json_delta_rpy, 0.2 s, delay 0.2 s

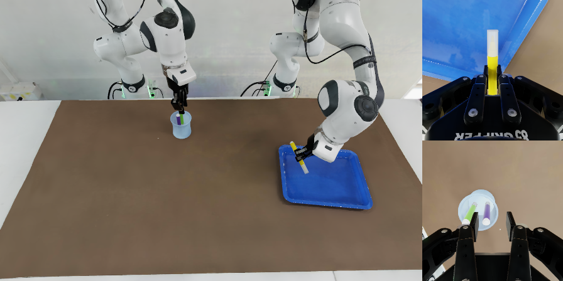R 382 -117 194, 4 5 -100, 97 -23 2, 41. L 567 328 106, -18 -16 -97, 30 -95 10, 15. Camera 1050 -31 878, -59 2 -80, 3 100 1

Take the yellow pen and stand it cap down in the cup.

{"right": {"position": {"x": 9.7, "y": 23.1, "z": 6.5}, "rotation": {"roll": 5.1, "pitch": -1.3, "yaw": 0.0}, "grip": 0.68}, "left": {"position": {"x": -9.5, "y": -11.5, "z": 12.6}, "rotation": {"roll": -1.9, "pitch": 3.7, "yaw": 6.8}, "grip": 0.00}}
